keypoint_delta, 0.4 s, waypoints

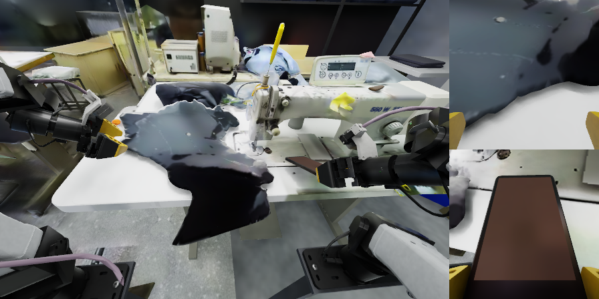R 290 328 277, -28 76 58, 95 16 25, 81. L -296 302 369, 68 62 39, 57 -11 -82, 94. Camera 428, 1 67 74, 100 -2 0

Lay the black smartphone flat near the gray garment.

R419466504468483442396485490 L568463519470511397581484447
